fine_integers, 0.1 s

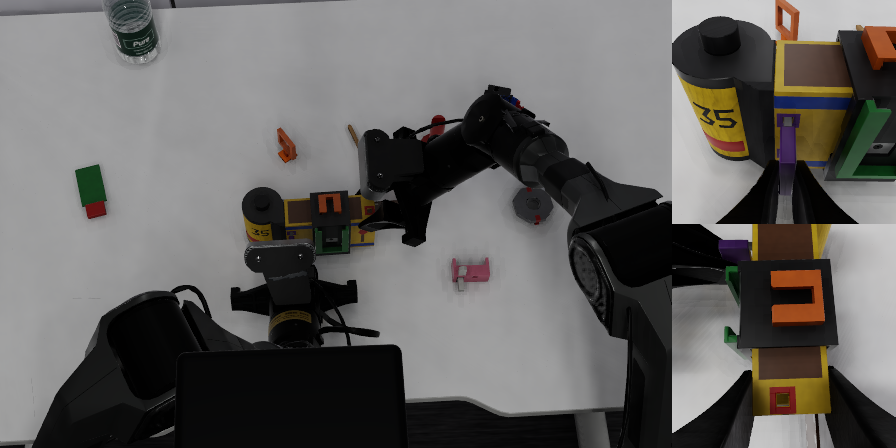R 359 -50 71, 0 61 -79, 100 0 1, 36. L 314 44 35, 86 2 -50, 2 -100 0, 6. Camera -193 17 1144, 45 -2 -89, -5 -100 0
35938,-5035,7128,-18438,-18453,-6342,3605,31423,4427,3489,-27157,-265,-15599,646

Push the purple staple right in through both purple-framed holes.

35943,-5044,7127,-18445,-18447,-6340,2346,31990,4382,3489,-27168,-264,-15608,0
